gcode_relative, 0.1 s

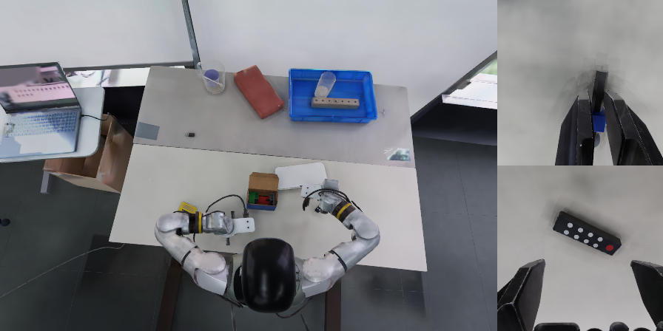R 254 -246 49, -10 -19 -98, 97 -24 -5, 65. L 149 87 19, 3 -24 -97, -99 -15 0, 9. Camera 43 50 1084, 32 0 -95, 3 -100 1

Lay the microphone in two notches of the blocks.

T1 G91 G1 X-0.1 Y-0.2 Z0.6 A0.3 B0.1 C1.4 S62.6
T2 G91 G1 X0.3 Y0.0 Z7.1 A0.0 B-0.2 C0.2 S0.0
